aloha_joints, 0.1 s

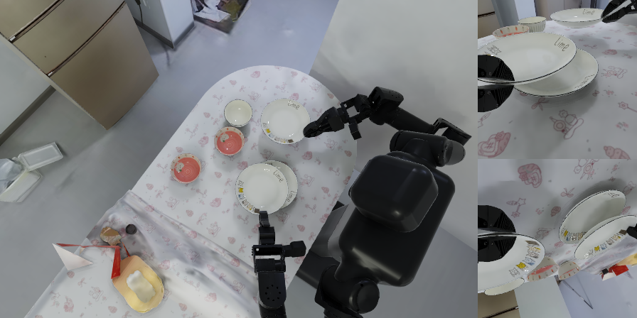R joints 37 -32 -26 -122 18 -35 50, 315 -231 85, 54 70 -46, 64 0 77, 5. L joints 61 75 28 -145 -41 -6 -24, 290 143 79, 45 -62 -64, -34 54 -77, 5. Camera 285 313 1278, 16 -24 -96, -84 -55 0
[1.072, 1.301, 0.493, -2.537, -0.709, -0.105, -0.420, 0.05, 0.642, -0.559, -0.446, -2.123, 0.316, -0.611, 0.869, 0.05]

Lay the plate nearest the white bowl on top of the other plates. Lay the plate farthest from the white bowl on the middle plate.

[1.045, 1.506, 0.356, -2.551, -0.710, 0.046, -0.322, 0.00, 0.642, -0.559, -0.446, -2.123, 0.316, -0.611, 0.869, 0.00]
